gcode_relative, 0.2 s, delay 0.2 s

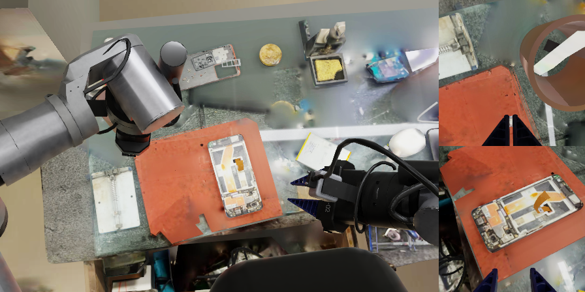R 269 -119 91, 26 73 -63, 94 -33 1, 28. L 413 148 124, 6 20 -98, 98 -21 2, 5. Camera 144 34 1090, 22 -3 -97, -14 -99 0

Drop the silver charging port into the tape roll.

T1 G91 G1 X0.0 Y0.0 Z0.0 A0.0 B0.0 C0.0 S27.6
T2 G91 G1 X13.4 Y6.3 Z0.6 A1.7 B-0.3 C-2.4 S0.0
